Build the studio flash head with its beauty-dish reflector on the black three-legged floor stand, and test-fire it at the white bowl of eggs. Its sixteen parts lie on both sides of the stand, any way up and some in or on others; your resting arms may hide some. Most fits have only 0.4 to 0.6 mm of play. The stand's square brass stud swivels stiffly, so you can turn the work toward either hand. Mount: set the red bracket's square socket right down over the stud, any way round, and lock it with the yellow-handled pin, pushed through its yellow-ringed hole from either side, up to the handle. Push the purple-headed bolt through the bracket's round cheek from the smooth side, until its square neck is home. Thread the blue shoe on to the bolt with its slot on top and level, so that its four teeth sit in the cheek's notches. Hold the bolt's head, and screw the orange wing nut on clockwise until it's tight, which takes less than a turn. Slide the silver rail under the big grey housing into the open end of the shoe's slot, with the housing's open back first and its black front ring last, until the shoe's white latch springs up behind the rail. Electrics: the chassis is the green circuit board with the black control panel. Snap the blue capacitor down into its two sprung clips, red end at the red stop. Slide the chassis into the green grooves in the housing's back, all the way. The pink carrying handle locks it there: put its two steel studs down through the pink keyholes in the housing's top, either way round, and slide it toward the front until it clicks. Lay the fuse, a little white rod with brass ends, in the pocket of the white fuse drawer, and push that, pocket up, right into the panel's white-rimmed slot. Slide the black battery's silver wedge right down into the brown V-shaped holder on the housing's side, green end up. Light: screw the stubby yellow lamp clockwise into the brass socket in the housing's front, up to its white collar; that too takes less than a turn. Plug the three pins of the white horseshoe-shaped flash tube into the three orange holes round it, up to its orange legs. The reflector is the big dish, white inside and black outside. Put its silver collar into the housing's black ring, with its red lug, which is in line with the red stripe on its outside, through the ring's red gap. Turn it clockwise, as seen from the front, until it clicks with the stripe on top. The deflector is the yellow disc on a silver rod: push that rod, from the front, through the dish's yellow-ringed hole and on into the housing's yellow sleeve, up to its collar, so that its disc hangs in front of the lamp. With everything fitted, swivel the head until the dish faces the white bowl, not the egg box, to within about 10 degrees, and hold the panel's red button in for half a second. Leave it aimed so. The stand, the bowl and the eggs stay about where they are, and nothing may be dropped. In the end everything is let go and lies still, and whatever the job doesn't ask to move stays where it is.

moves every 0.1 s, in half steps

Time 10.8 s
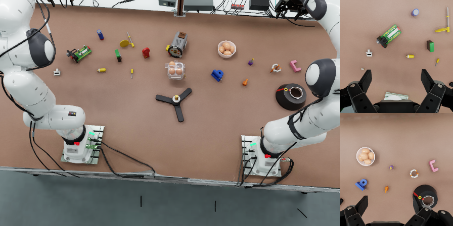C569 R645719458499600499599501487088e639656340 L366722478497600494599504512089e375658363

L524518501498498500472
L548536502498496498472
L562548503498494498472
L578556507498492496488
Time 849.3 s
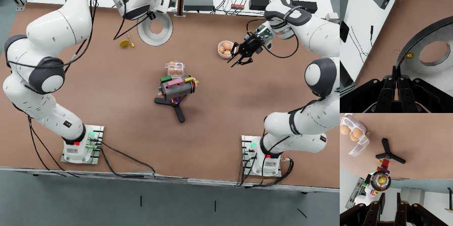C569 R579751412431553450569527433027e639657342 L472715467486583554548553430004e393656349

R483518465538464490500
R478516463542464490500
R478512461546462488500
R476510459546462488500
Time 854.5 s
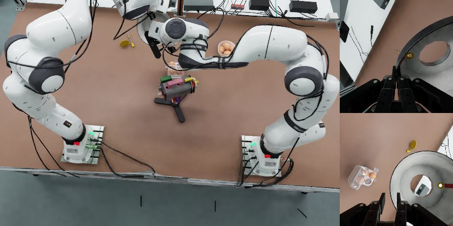C569 R495730432487584553454448572027e614665352 L472715467486583554547554430004e393656349

R489510486504494498500
R489510486504494498500
R489510486504494498500
R493508486504496498500
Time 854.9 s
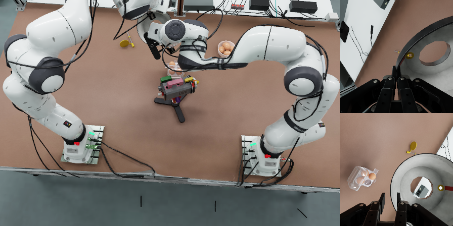C569 R494731431487584553453447571027e614665352 L472715467486583554547554430004e393656349

R498506490
R502500496
R506496500
R508494502
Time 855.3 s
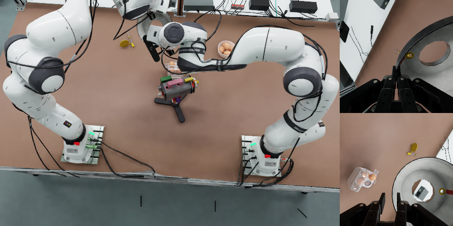C569 R493732430486583553452447570027e613665352 L472715467486583554547554430004e393656349

R508494502
R506494500
R506494500
R506496498
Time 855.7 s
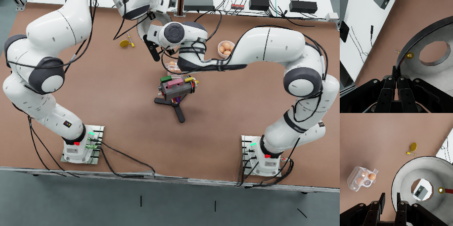C569 R494732431486583554452447570027e613665351 L472715467486583554547554430004e393656349

R506498498
R504500500
hold
hold
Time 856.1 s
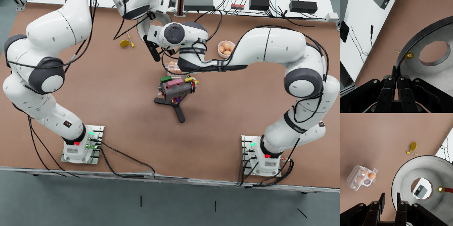C569 R494731430487583555452447569027e614664351 L472715467486583554547554430004e393656349

hold
hold
hold
R498502496
R498502496
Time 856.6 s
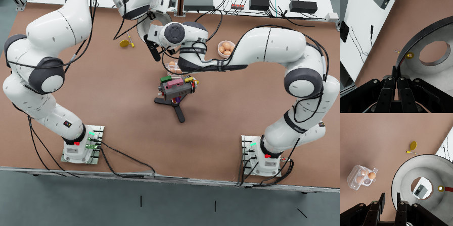C569 R494731431487583555452447570027e614664351 L472715467486583554547554430004e393656349

R496512504
R494522512500498500500
R493530518
R491538526502496502500
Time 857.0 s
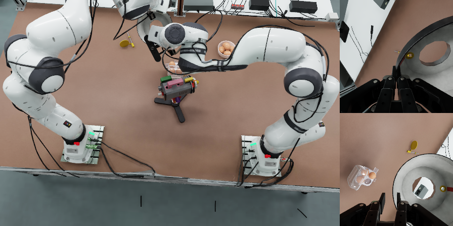C569 R495733431487583555452447570027e614664351 L472715467486583554547554430004e393656349

R487540529
R485540527504496502500
R483536525
R483528517
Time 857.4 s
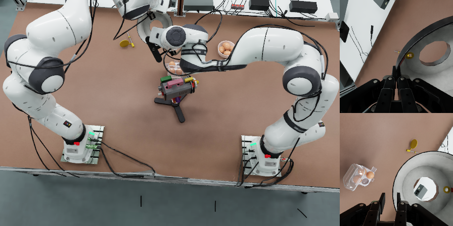C569 R496737435487582556452445568027e614665353 L472715467486583554547554430004e393656349

R483524515
R481522515
R481524517
R481526517502498502500
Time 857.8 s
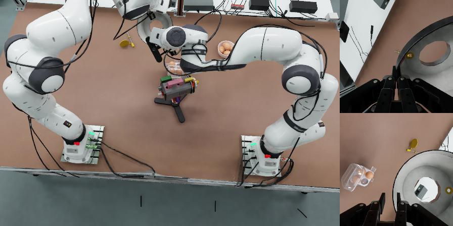C569 R496739436487581557452445568027e614666354 L472715467486583554547554430004e393656349

R479524515
R478520511
R480516507
R480512505
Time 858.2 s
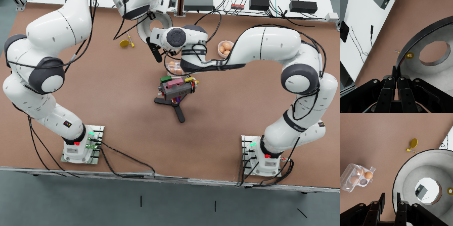C569 R495740437486581557452444568027e613667355 L472715467486583554547554430004e393656349

R480512505
R482510505
R484508505
R488500506
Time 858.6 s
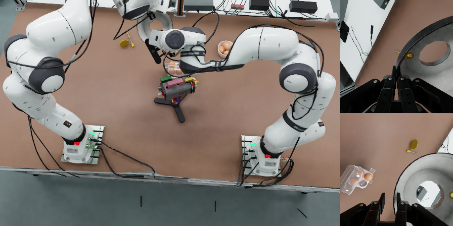C569 R494742437486581557451444567027e612667356 L472715467486583554547554430004e393656349

R492496506
R496494506
R500496502
hold
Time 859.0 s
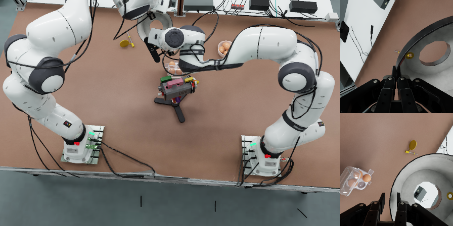C569 R493742438485581557452444567027e612668357 L472715467486583554547554430004e393656349

R504500498
R504500498
R504500498
R504500500
R504500500
hold
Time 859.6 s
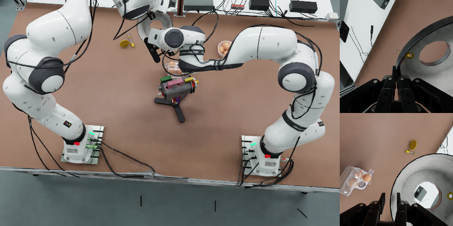C569 R493742438485581557452444567027e612668357 L472715467486583554547554430004e393656349

hold
hold
R502498500500498500473
R502498500500498500473
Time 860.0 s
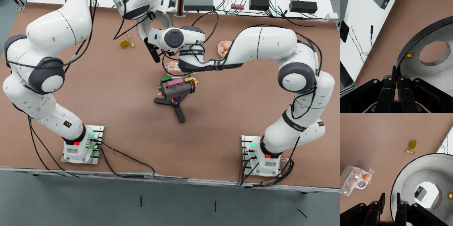C569 R493742438485581557452444567019e612668357 L472715467486583554547554430004e393656349

R502498500500498500474
R502498500500498500489
R502500498500500500494
R502500498500500500494
R502500498500500500494
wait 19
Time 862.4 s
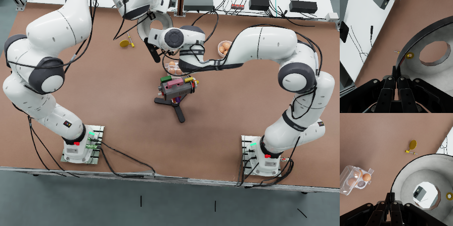C569 R493742438485581557451444567006e612668357 L472715467486583554547553430004e393656349

L500498500500500500516
L500498500500500500516
L500498500500500500516
R500498500498500502495 L500500500500500500505
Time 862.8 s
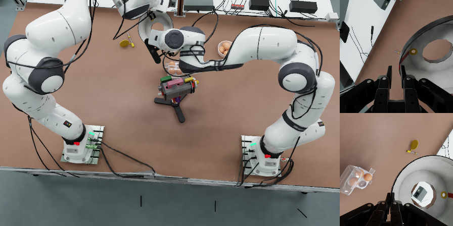C569 R494743437486581557450444567005e612668357 L472714467486583554548554430019e393656349

R498492502500500502495 L500506500
R496490502500500502495 L500508500
R496490502 L500508500
R496494500 L500508500
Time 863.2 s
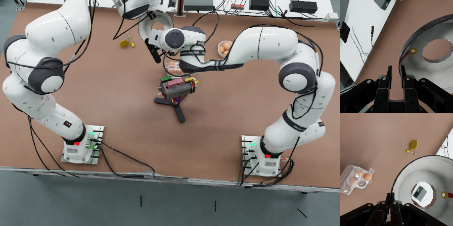C569 R494742437485581557451444567005e612668356 L472714467486583554548554430019e392656349

R496496500 L500508500
R496498502 L502508500
R496500502 L502506500
R496500502 L502504502
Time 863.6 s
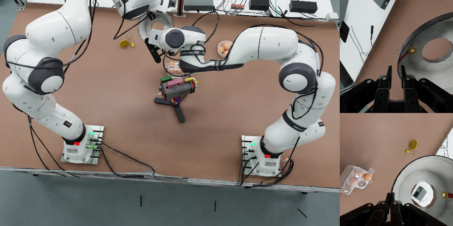C569 R493742437485581557451444567005e612668356 L471715467486583554547554430019e392656349

R496500502
R496500502
R496500502
hold
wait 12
